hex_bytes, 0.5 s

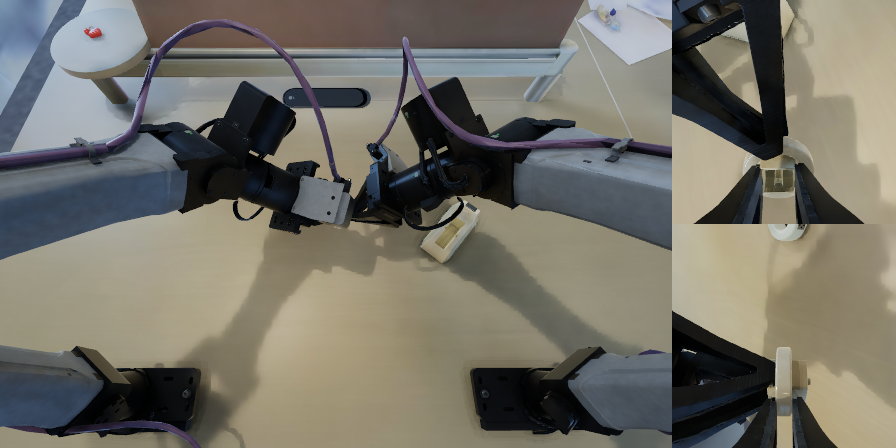R 29 434 202, -71 70 -2, 70 71 0, 8. L -2 440 205, 70 71 0, -26 26 -93, 16. Camera 559, 0 92 39, 100 0 0

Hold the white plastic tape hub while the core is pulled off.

83D9518C79005DD604FCF69E72478177B54F6BFE17
